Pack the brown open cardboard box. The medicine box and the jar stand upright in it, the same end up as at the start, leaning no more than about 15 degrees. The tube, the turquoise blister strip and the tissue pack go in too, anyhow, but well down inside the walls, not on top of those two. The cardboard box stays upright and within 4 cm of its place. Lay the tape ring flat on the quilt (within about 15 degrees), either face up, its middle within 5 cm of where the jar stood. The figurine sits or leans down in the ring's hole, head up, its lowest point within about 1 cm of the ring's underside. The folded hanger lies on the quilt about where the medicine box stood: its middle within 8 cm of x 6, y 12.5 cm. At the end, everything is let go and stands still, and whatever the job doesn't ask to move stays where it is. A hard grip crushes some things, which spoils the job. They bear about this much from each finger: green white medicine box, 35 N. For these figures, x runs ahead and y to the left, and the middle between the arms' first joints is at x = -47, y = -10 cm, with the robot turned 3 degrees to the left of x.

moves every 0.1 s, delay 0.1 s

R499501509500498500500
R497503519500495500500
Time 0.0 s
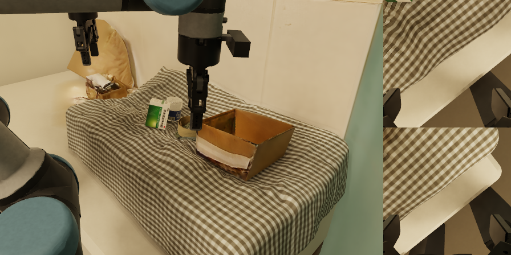C529 R504570384494600500504500400085 L432565463502600499504499400085

R494506539500490500500
R492509556500485499500
R489512573501481499500
R487513585501478499500
R485515593501476499500
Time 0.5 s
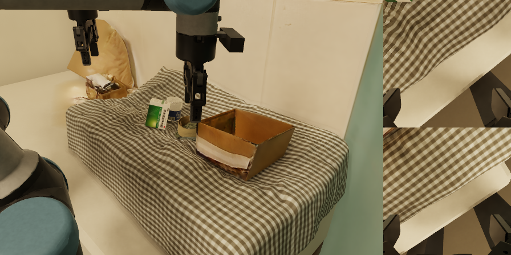C529 R502572399495600500517500401085 L432565463502600499504499400085

R484515597501475499500
R483516599500475499500
R483517600500474499500
R483517600500474499500
R483517601500474499500
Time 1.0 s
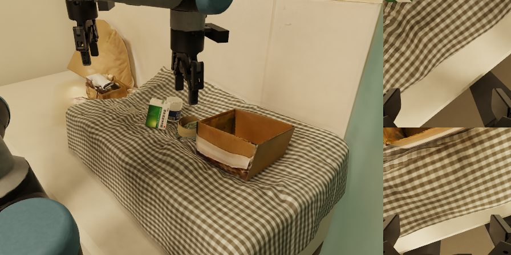C529 R498576428497600499542501409085 L432565463502600499504499400085

R484517600501474499500
R484517600501474499500
R484518600501474499500
R484518600500474499500
R484518600500474499500
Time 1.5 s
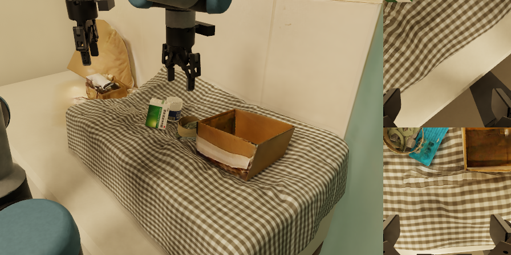C529 R494580458498600500565501424085 L432565463502600499504499400085

R484518600500474499500
R484517595500475499500
R485517590500476499500
R487514573500481499500
R489512558500485499500
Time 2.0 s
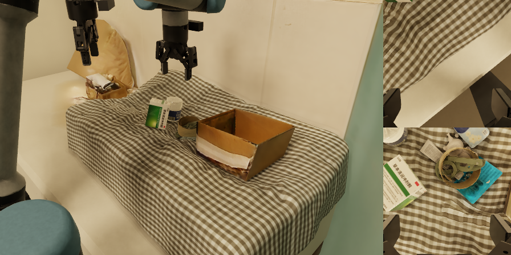C529 R490585487499600500582501443085 L432565463502600499504499400085

R492509538500490499500
R495507523500494500500
R497505512499496500500
R498504505
R499504502
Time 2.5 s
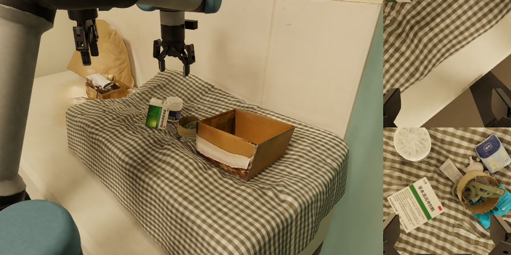C529 R488586496500600501586500450085 L432565463502600499504499400085

R499504501
R499503500
R500502500
hold
hold
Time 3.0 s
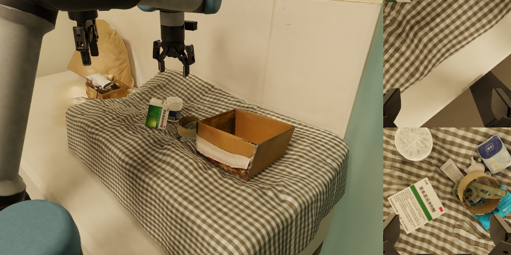C529 R488587497500600500587500451085 L432565463502600499504499400085

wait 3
R500507508500496501500
R500514517500491502500
R500529535500482504500
R499542551499473506500
R498552562499467507500
R498558568499464508500
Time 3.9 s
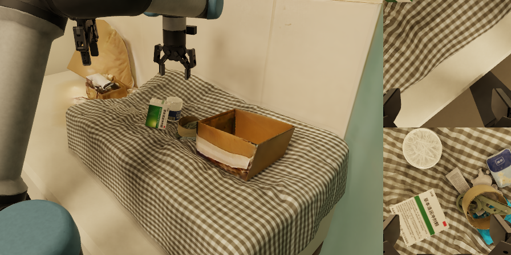C529 R489593504497600499593502462085 L432565463502600499504499400085

R498552561499468507500
R498544551499473507500
R498530534499482505500
R498519521500489503500
R498511511500494502500
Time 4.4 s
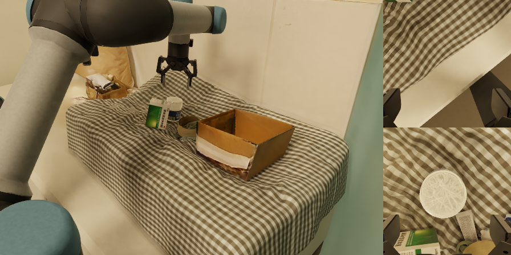C529 R488607521491600496599509493085 L432565463502600499504499400085

R499506506500497501500
R499503503
R499502501
hold
hold
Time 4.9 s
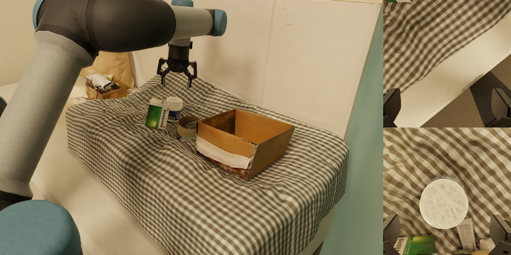C529 R488609522490599496599509496085 L432565463502600499504499400085

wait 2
R499509499
R498518499
R496529498500500499500
R495539498
R496542498
R496542498
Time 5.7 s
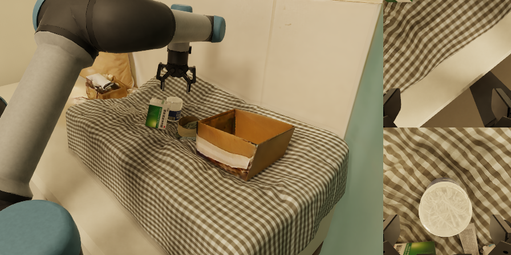C529 R487614522490599496599509496085 L432565463502600499504499400085

R497537498
R498532498
R499523498
R499515498
R500509498
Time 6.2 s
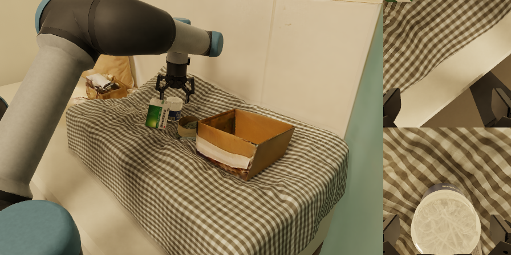C529 R486625522491599496600509496085 L432565463502600499504499400085

R500505499
R501503499
R501502499
R501502499
hold
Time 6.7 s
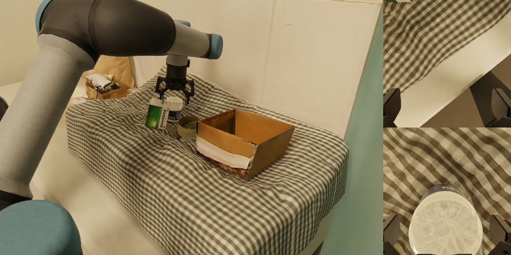C529 R486626522491599496600509496085 L432565463502600499504499400085

hold
hold
hold
hold
R500499500500500500460
R500499500500500500460
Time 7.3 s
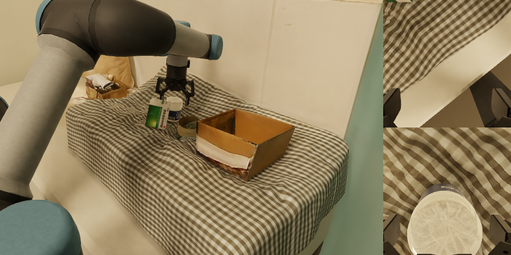C529 R486626522491599495600509496085 L432565463502600499504499400085

R500499500500500500460
hold
R500499500500500500460
R500499500500500500460
R500499500500500500460
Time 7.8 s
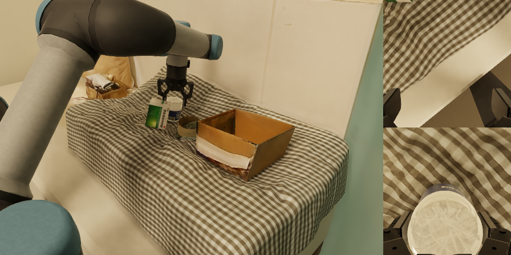C529 R486627522491599495600509496061 L432565463502600499504499400085

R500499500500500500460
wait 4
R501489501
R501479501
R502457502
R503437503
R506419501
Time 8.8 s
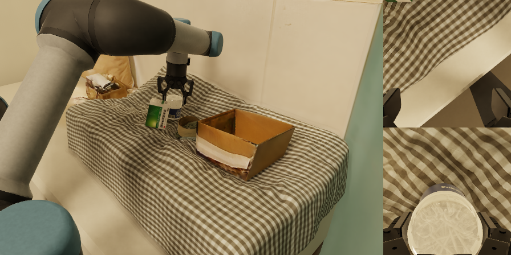C529 R486621522491599495600509496061 L432565463502600499504499400085

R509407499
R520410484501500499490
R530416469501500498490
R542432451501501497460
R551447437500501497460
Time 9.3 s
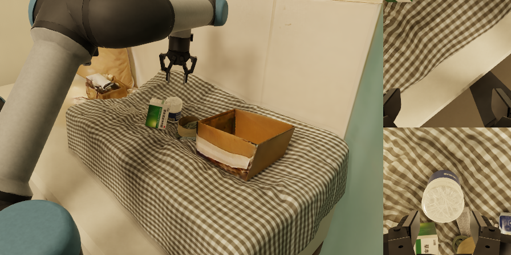C529 R490599519491599495600509496046 L432565463502600499504499400085

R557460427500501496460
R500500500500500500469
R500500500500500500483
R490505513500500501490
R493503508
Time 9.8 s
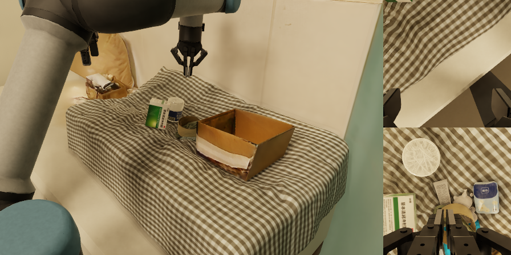C529 R499590509493600495600507495002 L432565463502600499504499400085

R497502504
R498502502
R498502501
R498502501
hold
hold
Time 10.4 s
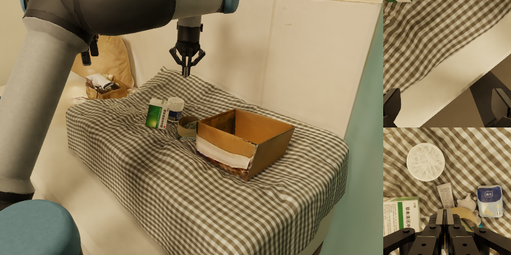C529 R498590510493600495600507495002 L432565463502600499504499400085

hold
hold
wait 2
R498506504500500500540
R495512508500500501540
R488526517501500502540
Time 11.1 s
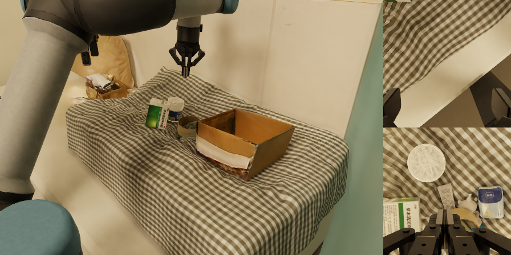C529 R498591510492600495600507495002 L432565463502600499504499400085

R483537525502500503540
R479544530502500504540
R477548533502500505540
R479542530502500504540
R482535525501499504540
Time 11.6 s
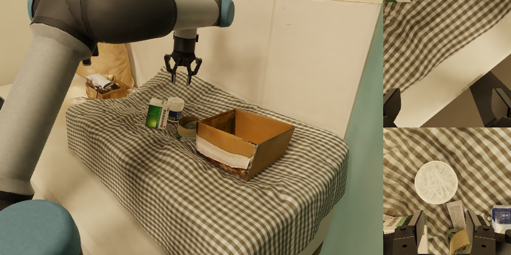C529 R492603518489599496599511495051 L432565463502600499504499400085

R488523518501499502534
R493514511501500501521
R496507506501500501507
R499502503
R500500502
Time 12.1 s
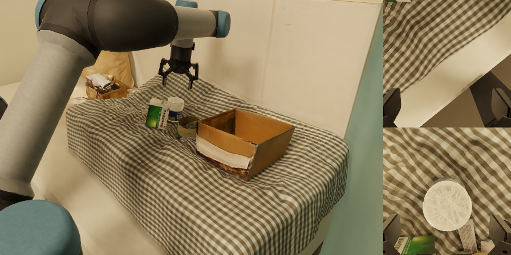C529 R489609522487599497599513496085 L432565463502600499504499400085

hold
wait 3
R500508500
R498517499500500501500
R497530498
R495539498
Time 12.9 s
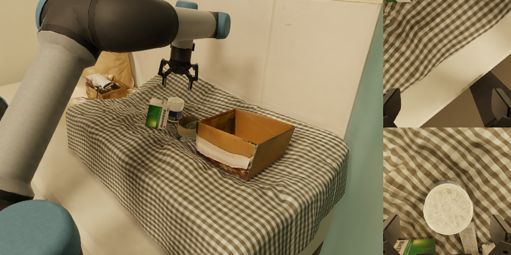C529 R489611523486599498599514496085 L432565463502600499504499400085

R494542497
R494542498
R494537498
R494533498
R495524498
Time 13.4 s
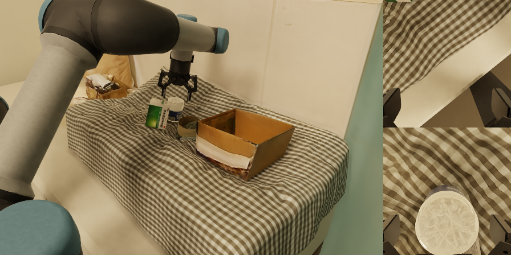C529 R488623522485599498599514496085 L432565463502600499504499400085

R496516498
R497509498
R498505499
R498503499
R499501499
